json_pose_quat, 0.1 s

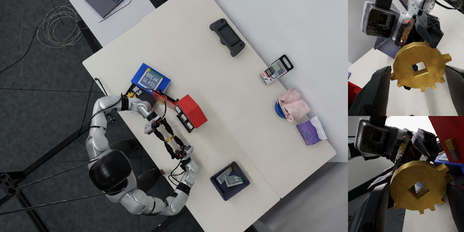R 269 -18 151, -1 98 19, 86 11 -50, 50. L 269 3 156, 3 -98 -19, -80 9 -59, 50. Camera 229 -99 1504, 9 12 -99, 80 -60 0
{"right": {"position": [0.269, -0.018, 0.151], "rotation": [0.673, -0.550, -0.319, -0.377], "gripper": 0.050}, "left": {"position": [0.269, 0.003, 0.156], "rotation": [0.275, 0.352, -0.686, 0.575], "gripper": 0.050}}

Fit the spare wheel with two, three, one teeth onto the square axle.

{"right": {"position": [0.270, -0.018, 0.152], "rotation": [0.674, -0.550, -0.320, -0.377], "gripper": 0.035}, "left": {"gripper": 0.063}}
